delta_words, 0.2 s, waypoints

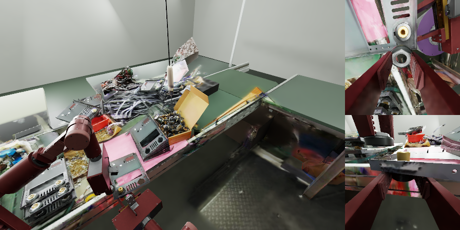R -209 633 312, -72 16 67, 69 5 73, 38. L -251 572 309, 6 99 -11, 36 -12 -92, 26. Base. Camera 638, 0 59 81, 100 0 0

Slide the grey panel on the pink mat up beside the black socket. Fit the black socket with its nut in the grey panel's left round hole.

R tipaway 0 close 38 L right 13 away 4 tipaway 0 close 26 B500500501
